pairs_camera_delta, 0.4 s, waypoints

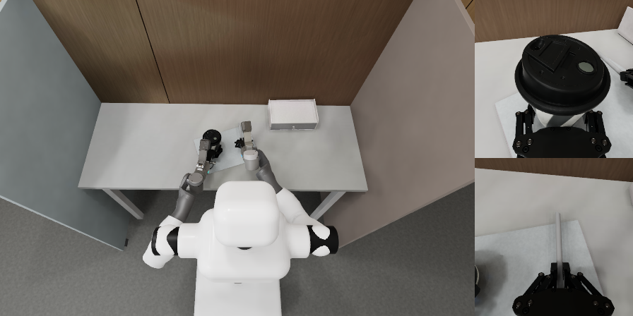R 25 -93 1405, -13 -41 90, 99 -13 8, 9. L -121 -62 1383, 21 -66 72, 97 21 -10, 67. Camera 1250, 1 -45 -89

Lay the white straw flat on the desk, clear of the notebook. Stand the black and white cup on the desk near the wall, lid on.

R: position x=+133 y=+55 z=-22 rotation rx=+0.5 ry=-0.2 rz=+0.0 grip=-6 | L: position x=+22 y=-134 z=+75 rotation rx=-0.2 ry=+0.9 rz=+2.0 grip=-1
